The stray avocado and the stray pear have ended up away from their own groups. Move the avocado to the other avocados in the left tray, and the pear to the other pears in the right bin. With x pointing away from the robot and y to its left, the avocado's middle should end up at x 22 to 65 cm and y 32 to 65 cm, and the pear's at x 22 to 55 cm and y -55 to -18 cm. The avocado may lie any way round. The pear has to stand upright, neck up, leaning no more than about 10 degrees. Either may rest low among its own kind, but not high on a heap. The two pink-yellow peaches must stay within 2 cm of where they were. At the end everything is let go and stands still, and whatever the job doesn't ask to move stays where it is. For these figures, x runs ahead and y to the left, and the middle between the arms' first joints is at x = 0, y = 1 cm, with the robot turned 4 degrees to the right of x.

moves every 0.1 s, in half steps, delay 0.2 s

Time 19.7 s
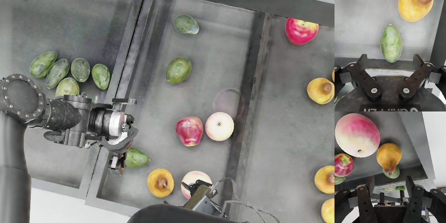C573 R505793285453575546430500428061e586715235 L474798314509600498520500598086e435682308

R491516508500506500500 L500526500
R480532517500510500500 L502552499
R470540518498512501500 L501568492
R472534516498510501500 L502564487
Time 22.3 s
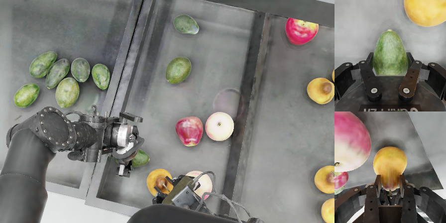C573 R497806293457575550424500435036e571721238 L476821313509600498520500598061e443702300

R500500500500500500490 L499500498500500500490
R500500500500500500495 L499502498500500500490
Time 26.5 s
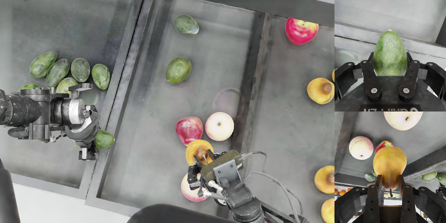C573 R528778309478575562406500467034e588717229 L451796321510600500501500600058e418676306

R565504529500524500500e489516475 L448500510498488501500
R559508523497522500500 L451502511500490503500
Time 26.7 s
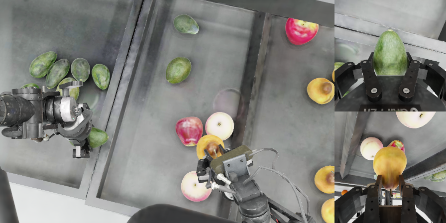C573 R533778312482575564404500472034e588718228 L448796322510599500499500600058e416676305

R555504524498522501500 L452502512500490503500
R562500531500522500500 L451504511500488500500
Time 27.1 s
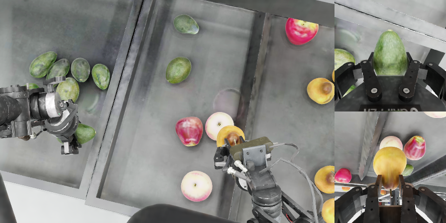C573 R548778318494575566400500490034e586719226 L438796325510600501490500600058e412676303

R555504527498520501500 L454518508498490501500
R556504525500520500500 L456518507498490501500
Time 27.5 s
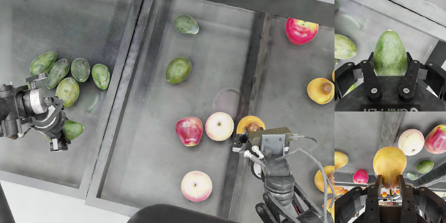C573 R559779323502575566400500503034e585720227 L431798327510600502485500599058e410677302

R559498534502516499500e489500515 L472536501498492501500
R553512531503514500500e488500516 L480540499500494500500
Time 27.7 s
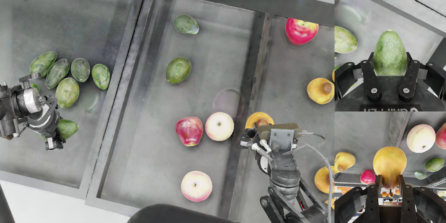C573 R565779326507576565400500510034e584720228 L428801328509600502481500598058e410680302

R550530528500512503500 L487544498500494500500
R548532525500510500500 L490542495
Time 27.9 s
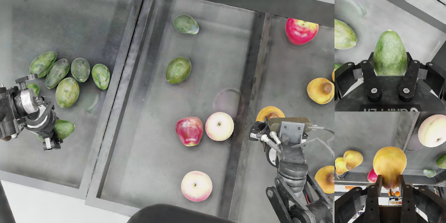C573 R571779330510575566401500515034e584719230 L426804329509600503478499598058e411683301

R531542521 L498538494
R512560511 L500538494
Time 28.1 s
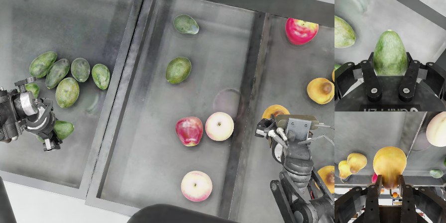C573 R577784332512575565402500519034e583719233 L424809329509600503477499597058e413688301

R505566503 L500536494
R503554503 L499530493
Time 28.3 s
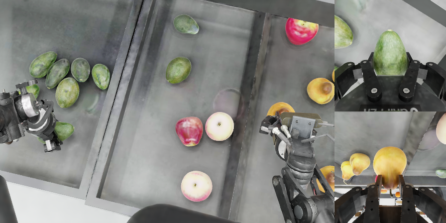C573 R578791333513575565402500519034e581719235 L424813329509600503477499597058e414691300

R497542503 L500524494
R496534501 L500520494
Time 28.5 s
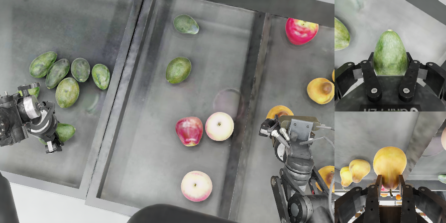C573 R579795333513575565402500520034e579719236 L424815329509600503477499597058e415693299

R496528501 L502518496
R496520501 L500512494
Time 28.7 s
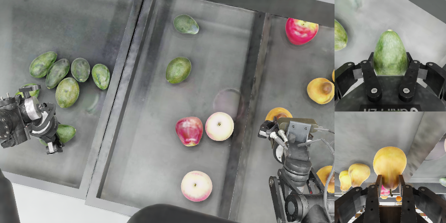C573 R579799333513575565402500520034e578719238 L424816329509600503477499597058e416696299

R494516502e494492518 L502510496
R495514504e494492518 L500510497
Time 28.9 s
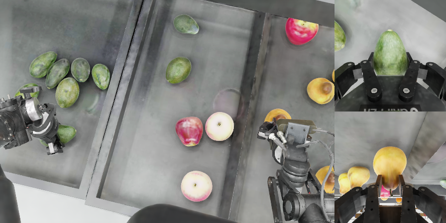C573 R578802333513575565402500520034e576718239 L424818328509600503477499597058e417697298

R501510504 L500512497
R498512504 L500512497
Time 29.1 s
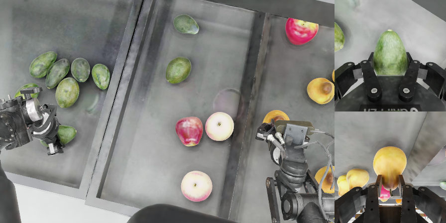C573 R579803333513575565402500520034e576718240 L424819329509600503477499597058e418698298

R496514501 L500512497
R496512501 L502510496
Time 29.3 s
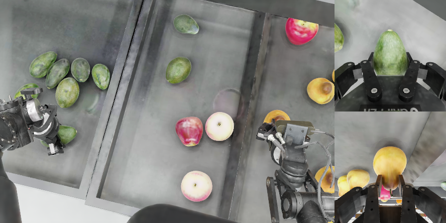C573 R579804333513575565402500520034e575718241 L424819329509600503477499597058e418699298

R496506501 L500506494
R494500502 L502502496
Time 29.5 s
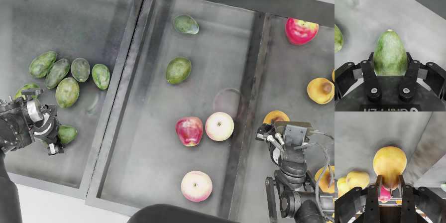C573 R579805333513575565402500520034e574718242 L424820329509600503477499597058e419700297

R496500501
hold
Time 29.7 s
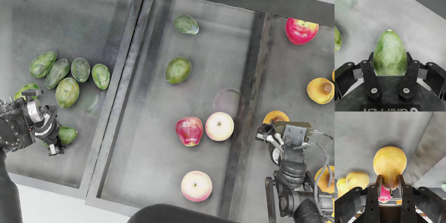C573 R578805333513575565402500520034e573718243 L424820328509600503477500597058e419700297

hold
hold
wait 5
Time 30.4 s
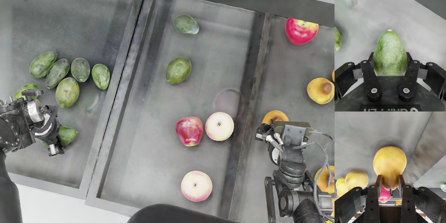C573 R578805333513575565402500519034e573718243 L424820328509600502477500597058e419700297

R500500500500500500529 L500500500499498498522
R500500500500500500529 L500500500500498500522
R500500500500500500521 L497500503501500502516
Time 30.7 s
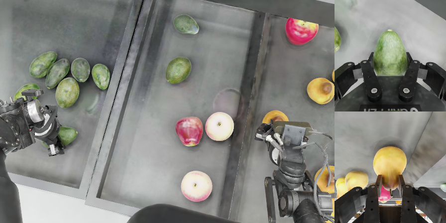C573 R578805334513575565402500519049e573718243 L425821328509600502476500597070e419701297

R500500500500500500505
L497498503
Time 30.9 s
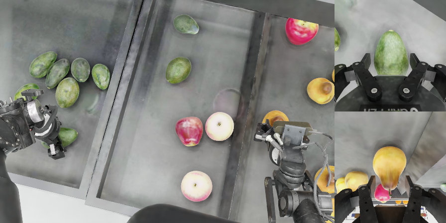C573 R578805334513575565402500519062e573718243 L425821328509600502476500597079e419701297

hold
hold
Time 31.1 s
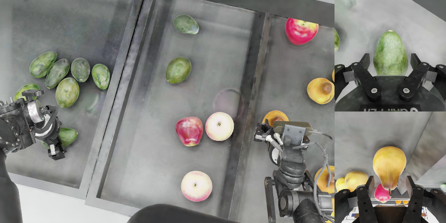C573 R578805334513575565402500519062e574718242 L425821328509600502476500597079e419700297

R499488490 L496482501
R496476480 L494464500
R498460462 L491436502
R501448449 L491418502
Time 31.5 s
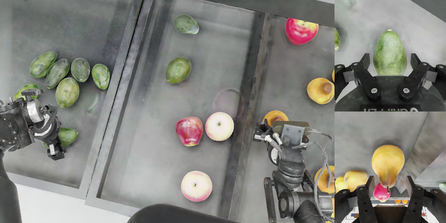C573 R577802333512575566402500518062e576718239 L424818327509600502477500597079e416696298

R501436449 L491406502
R501432452 L492404499
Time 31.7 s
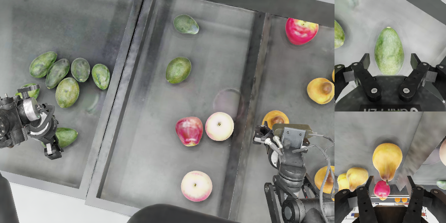C573 R576795327512575565402500519062e582719231 L423808327509600501477501597079e411686300

R500434460 L490410495
R500438466 L492418494
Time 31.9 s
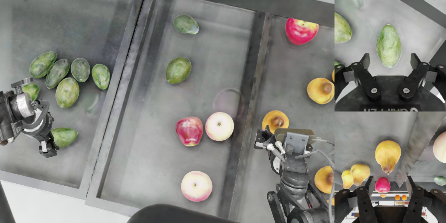C573 R575788323512575565402500519062e586719226 L422799326509600501477501597079e406678300

R501466480 L496452498
R503490492 L500482503
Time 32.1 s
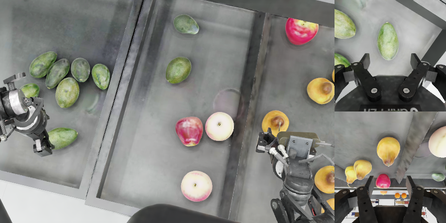C573 R575782321512575565402500519062e588719223 L422792325509600502477500597079e403672299

R506502495
R505502496
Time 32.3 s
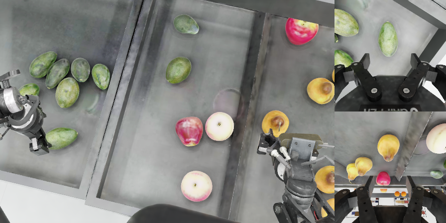C573 R575782320512575565402500519062e589719222 L422791325509600502476500597079e403670298

R503502497
hold
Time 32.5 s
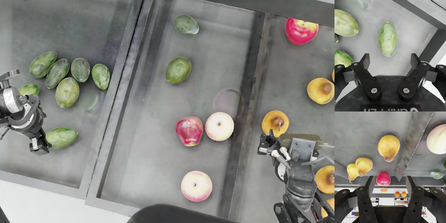C573 R575782320512575565402500519062e589719222 L422791325509600502476500597079e403670298

hold
hold
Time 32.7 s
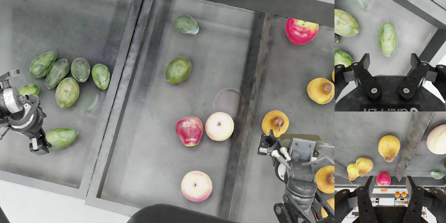C573 R575782320512575565402500519062e589719222 L422791325509600502476500597079e402670298

hold
hold
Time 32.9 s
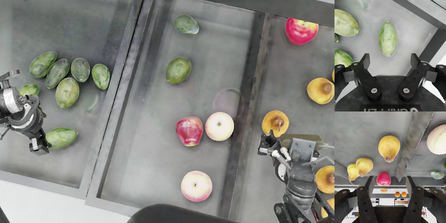C573 R575782320512575565402500519062e589719222 L422791325509600502476500597079e402670298

hold
hold
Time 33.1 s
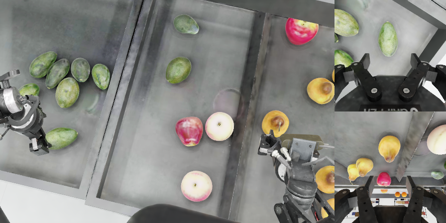C573 R575782320512575565402500519062e589719222 L422791325509600502476500597079e402670298

hold
hold
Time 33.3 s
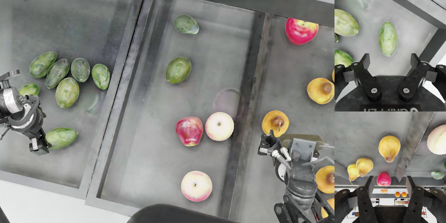C573 R575782320513575565402500519062e589719222 L422791325509600502476500597079e402670298

hold
hold
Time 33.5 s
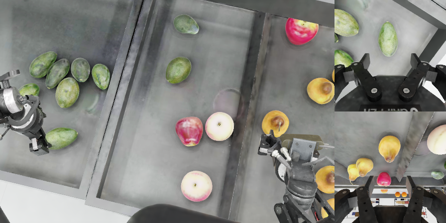C573 R575782320513575565402500519062e589719222 L422791325509600502476500597079e402670298

hold
hold
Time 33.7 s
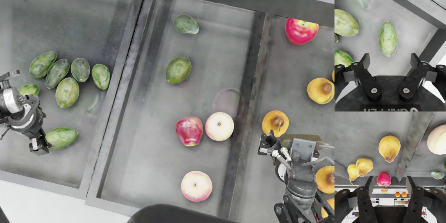C573 R575782320513575565402500519062e589719222 L422791325509600502476500597079e402670298

done
